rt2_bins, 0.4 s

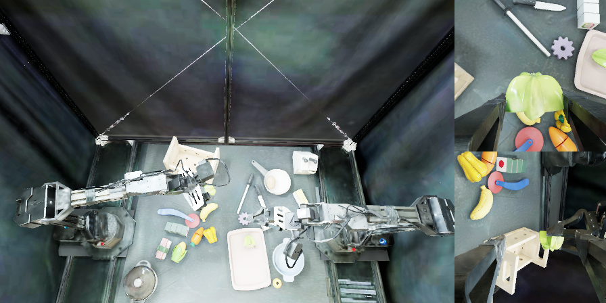R 2 -93 296, 0 81 -59, 0 59 81, 58. L 113 60 232, 18 -57 -80, -89 -45 12, 41. Camera -171 6 1130, 44 -1 -90, 2 -100 2

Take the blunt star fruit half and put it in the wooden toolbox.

0 128 128 128 128 128 128 0 155 142 126 143 139 157 140
